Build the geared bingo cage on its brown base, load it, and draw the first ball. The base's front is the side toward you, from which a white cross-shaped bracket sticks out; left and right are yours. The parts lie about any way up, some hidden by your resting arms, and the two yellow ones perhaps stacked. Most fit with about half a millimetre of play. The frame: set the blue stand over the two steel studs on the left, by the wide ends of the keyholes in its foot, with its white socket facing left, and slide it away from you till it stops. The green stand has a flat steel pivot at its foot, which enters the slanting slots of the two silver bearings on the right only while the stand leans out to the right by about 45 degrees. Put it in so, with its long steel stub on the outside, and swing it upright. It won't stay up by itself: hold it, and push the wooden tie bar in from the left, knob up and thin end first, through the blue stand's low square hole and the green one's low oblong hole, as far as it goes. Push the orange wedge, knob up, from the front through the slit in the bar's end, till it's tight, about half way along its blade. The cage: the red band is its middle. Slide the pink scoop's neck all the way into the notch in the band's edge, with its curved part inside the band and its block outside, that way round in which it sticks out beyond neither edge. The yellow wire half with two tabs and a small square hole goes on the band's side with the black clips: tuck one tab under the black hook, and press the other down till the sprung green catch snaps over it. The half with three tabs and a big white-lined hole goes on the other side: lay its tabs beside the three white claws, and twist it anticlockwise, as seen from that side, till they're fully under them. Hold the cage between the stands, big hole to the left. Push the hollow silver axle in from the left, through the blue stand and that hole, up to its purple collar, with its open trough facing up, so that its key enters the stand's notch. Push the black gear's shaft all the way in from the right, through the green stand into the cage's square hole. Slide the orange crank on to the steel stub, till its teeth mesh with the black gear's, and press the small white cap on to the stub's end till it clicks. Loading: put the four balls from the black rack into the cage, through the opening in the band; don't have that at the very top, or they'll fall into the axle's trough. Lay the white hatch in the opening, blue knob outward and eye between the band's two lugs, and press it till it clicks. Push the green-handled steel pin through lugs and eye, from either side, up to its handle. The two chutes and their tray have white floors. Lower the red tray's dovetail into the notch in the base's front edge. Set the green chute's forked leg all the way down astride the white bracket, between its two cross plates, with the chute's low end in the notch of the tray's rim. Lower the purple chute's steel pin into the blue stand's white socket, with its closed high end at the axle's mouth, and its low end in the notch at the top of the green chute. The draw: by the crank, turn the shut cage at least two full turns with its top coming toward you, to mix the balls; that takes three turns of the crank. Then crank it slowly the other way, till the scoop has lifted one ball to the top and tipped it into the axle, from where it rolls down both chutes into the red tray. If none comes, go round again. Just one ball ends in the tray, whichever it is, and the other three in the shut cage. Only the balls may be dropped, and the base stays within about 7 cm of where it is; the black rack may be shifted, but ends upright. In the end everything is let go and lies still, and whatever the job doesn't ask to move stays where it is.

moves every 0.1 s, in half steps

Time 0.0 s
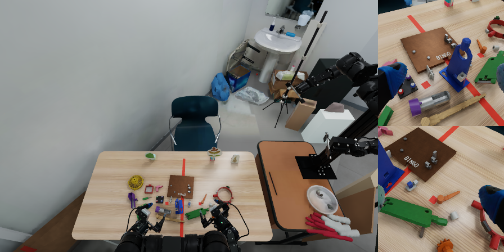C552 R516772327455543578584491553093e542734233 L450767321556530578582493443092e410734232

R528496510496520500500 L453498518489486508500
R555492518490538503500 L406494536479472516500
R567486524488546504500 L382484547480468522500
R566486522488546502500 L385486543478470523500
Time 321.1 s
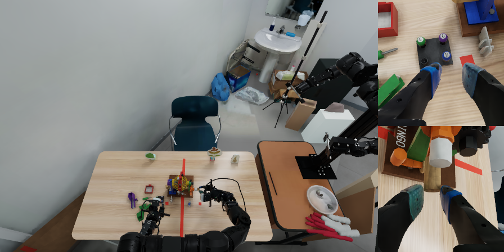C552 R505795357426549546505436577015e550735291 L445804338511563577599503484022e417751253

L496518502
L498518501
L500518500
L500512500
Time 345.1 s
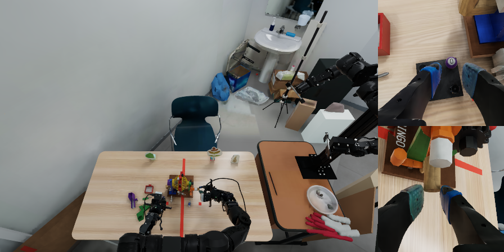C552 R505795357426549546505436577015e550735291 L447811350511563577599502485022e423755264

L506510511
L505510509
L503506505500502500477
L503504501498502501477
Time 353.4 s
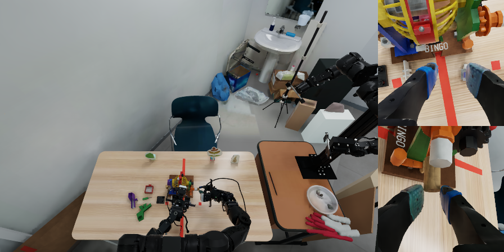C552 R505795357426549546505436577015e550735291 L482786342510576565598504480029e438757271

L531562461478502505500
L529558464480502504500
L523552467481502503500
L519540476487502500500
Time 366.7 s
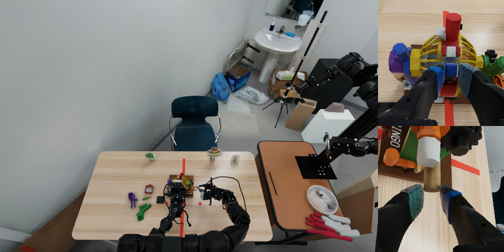C552 R505793359426549546506436577015e550735292 L477774357502551586600500498020e441757270

L500500500500500500515
hold
hold
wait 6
L499488480
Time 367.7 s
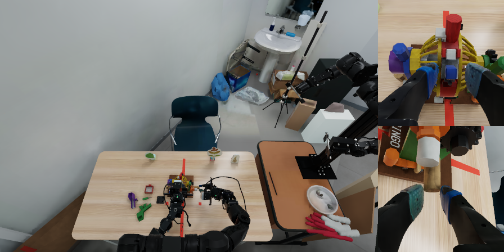C552 R505793359426549546506436577015e550735292 L477774357502552586600500498029e440757270

L497476461
L467494459486516507500
L432520466469530519500
L399534488467532527505
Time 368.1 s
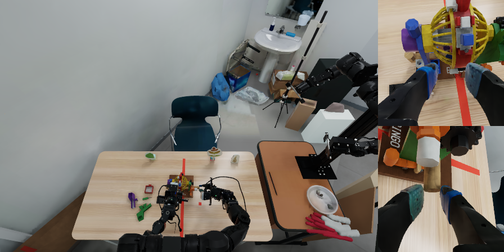C552 R505793359426549546506436577015e550735292 L469776349510565575598505483030e432756269

L401536500466536525505
L396542505464538526500
L396544508463538529500
L392550505461536530500
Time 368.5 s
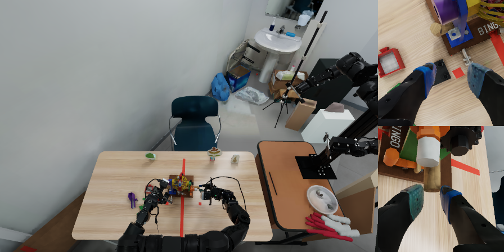C552 R505793359426549546506436577015e550735292 L451785349516585551587512452033e417752277

L394550504460536528500
L391550503460536528500
L393550502460536528500
L394552500459536529500
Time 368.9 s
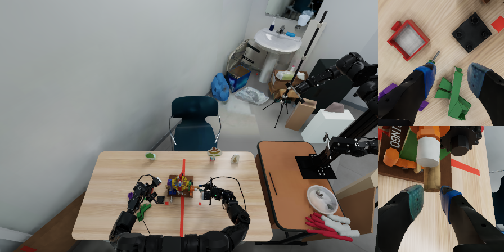C552 R505793359426549546506436577015e550735292 L431795350510597521567510426033e410745287

L395552499459536529500e487452570
L425560499472522519500e491460557
L452566498484508513500
L476546492490504507500
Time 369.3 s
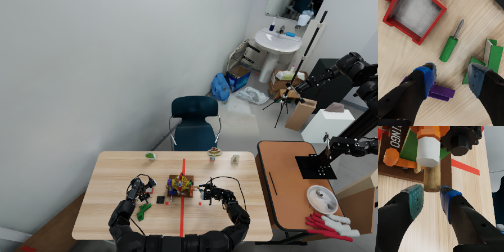C552 R505793359426549546506436577015e550735292 L418807349500600504555503417033e409739297

L488518495
L496502502
hold
L498504496e489486506
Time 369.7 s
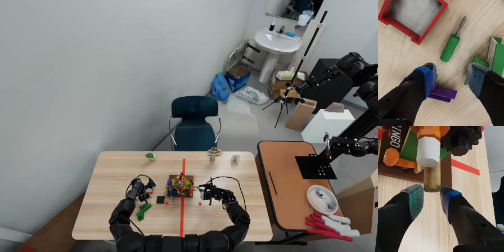C552 R505793359426549546506436577015e550735292 L419808349500600503554502416033e409738299

L497502499e489486506
L491500500
L487498500
L490500498
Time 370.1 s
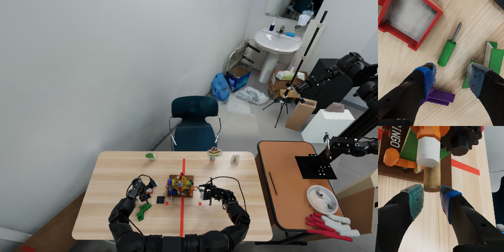C552 R505793359426549546506436577015e550735292 L420808349500600503553502415033e409737300

L495502498
hold
hold
hold
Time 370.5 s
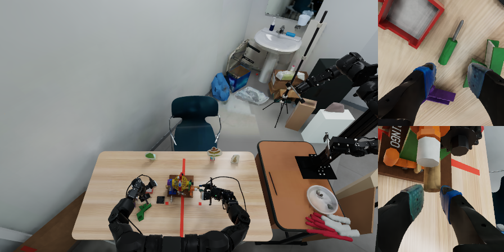C552 R505793359426549546506436577015e550735292 L419808349500600503554503416033e409737300

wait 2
L497514499
L497526499
L499528498
L512516501
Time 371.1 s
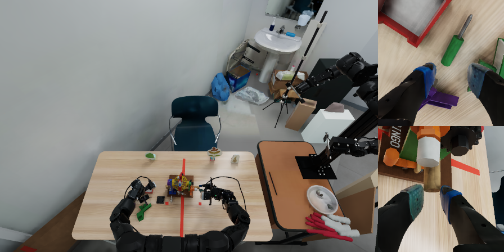C552 R505793359426549546506436577015e550735292 L417812349498600503555503417033e410737300

L507512501
L504512503e503490514
L507514501e506490515
L500512504
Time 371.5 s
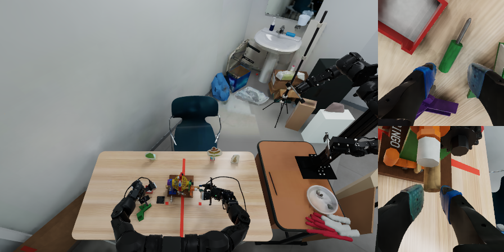C552 R505793359426549546506436577015e550735292 L417815349499600502554503416033e411736302

L502514504
L505512502
L507506501500500500466
L508500503500500500466
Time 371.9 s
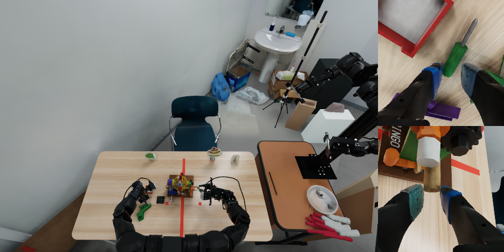C552 R505793359426549546506436577015e550735292 L416817349498600503555503417015e413736303

L508500503501502497480
L508500503501502497489
L508500503500500500489
L505500502500500500489
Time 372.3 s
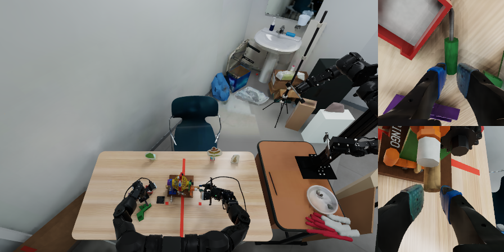C552 R505793359426549546506436577015e550735292 L417817349499600503555503416011e413737303

L505498502
hold
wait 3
L500478500
L500458500
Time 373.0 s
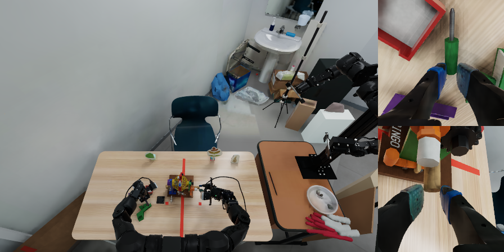C552 R505793359426549546506436577015e550735292 L418814349499600502555502416011e411736302

L509430513514512501490
L522410525526524502490
L544406531535536502490
L551410536540542504490e459462486
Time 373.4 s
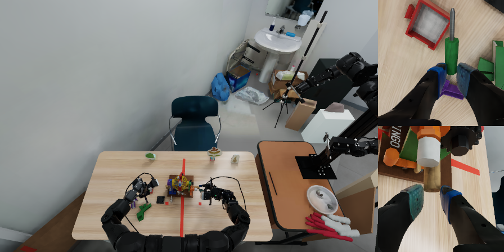C552 R505793359426549546506436577015e550735292 L423797354498598521540520410011e401732297

L562416533544542506490e469466492
L567420528543540509490
L583428520540540508490
L585430519542538507490
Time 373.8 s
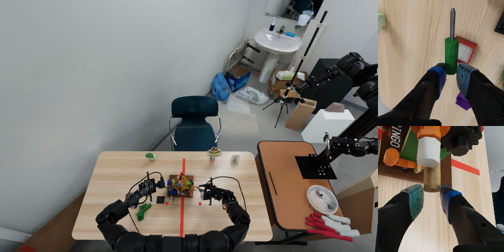C552 R505793359426549546506436577015e550735292 L436782360502586551513550414011e398728297

L590442516540534511490
L595452513536530513490
L598474505523520510490
L587492502514510509490e558542519
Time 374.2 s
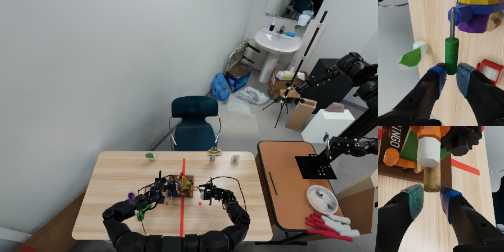C552 R505793359426549546506436577015e550735292 L453773363505573568494568427011e403730301

L550500501507506505490e540536506
L518506495
L496504500
L496502502
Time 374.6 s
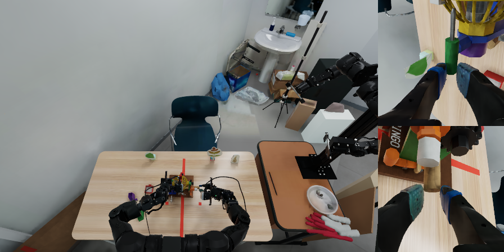C552 R505793359426549546506436577015e550735292 L459773362506572569493570429011e408734302

L496504500
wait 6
L504500500
L509500500
L509500500500498500490
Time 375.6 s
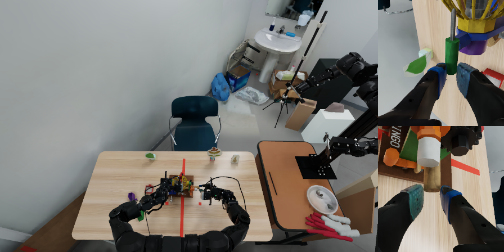C552 R505793359426549546506436577015e550735292 L459774363505572569492569428011e409735302

L511500499
L508500498
hold
hold
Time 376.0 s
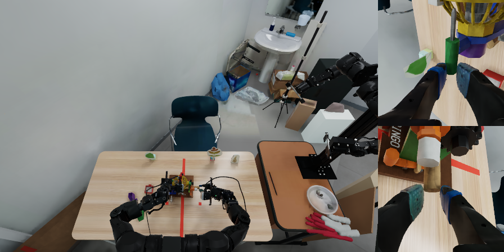C552 R505793359426549546506436577015e550735292 L460774362505572569492570429011e409735302

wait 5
L503502496506498499490
L503502492512498498490
L506504490507500501490
L509502495
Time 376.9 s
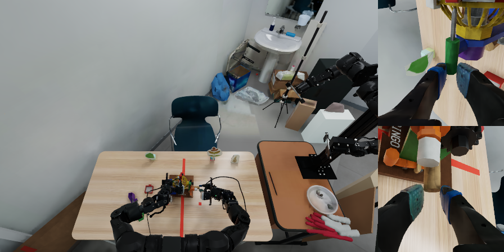C552 R505793359426549546506436577015e550735292 L460774361504568573494573432011e410736301

Le507512492
Le504512491
hold
hold
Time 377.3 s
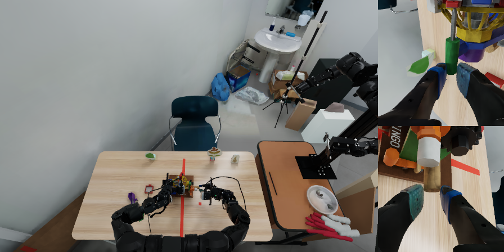C552 R505793359426549546506436577015e550735292 L461774361504568573494573432011e411738300

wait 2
L502500499
L504500500502502499490
L507498501
L506500499
L508500498
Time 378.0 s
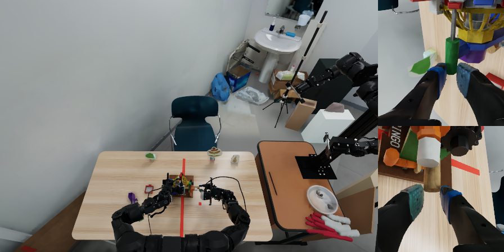C552 R505793359426549546506436577015e550735292 L461774362504567574493574433011e411738300

L509500500
L513500500
L517500498e515512499
L520498499e517512498
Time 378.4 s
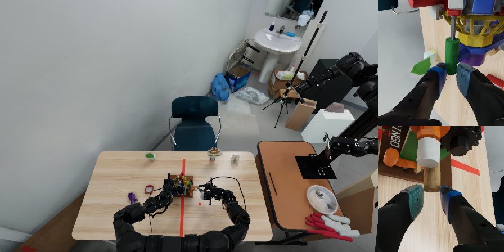C552 R505793359426549546506436577015e550735292 L463774362504567574493574433011e413739300

L519500497
L515498499
L516498501
L516498501
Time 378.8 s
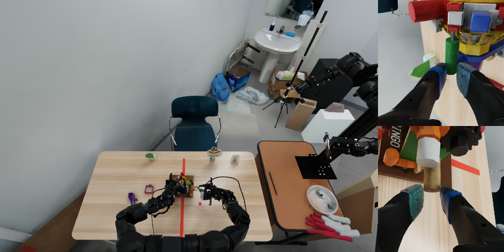C552 R505793359426549546506436577015e550735292 L466774361504568573493574433011e415740301

L513500500
L511498499
L512498498
L512498498
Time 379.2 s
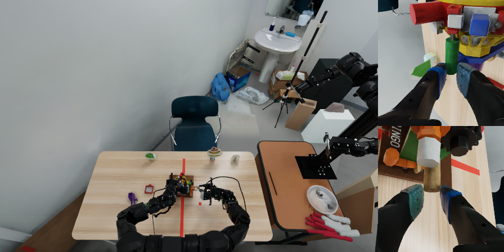C552 R505793359426549546506436577015e550735292 L466774362502567574493574433011e416740301

L512500498
L512500498
L511500499
L511500499
